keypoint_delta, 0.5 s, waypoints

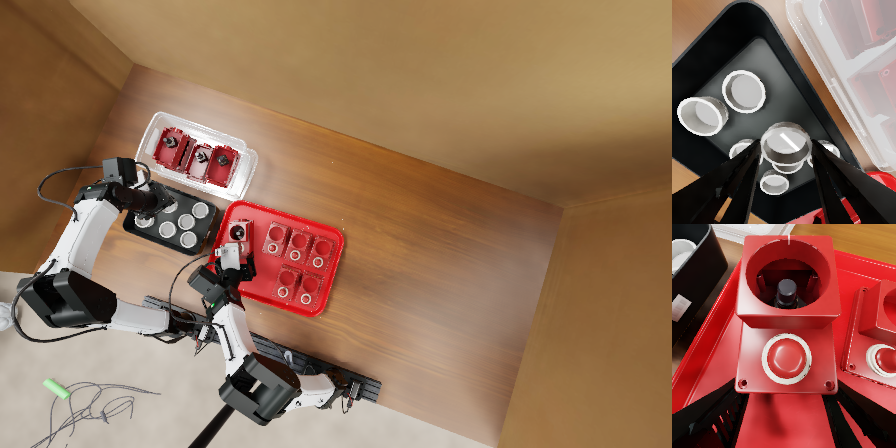R -312 921 -3, -1 79 61, 100 -1 2, 67. L -543 874 160, -3 99 10, 84 -3 55, 52. Camera 944, 0 99 11, 100 0 0

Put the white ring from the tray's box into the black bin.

R500500500541500501459500499 L494537497495504482504499489
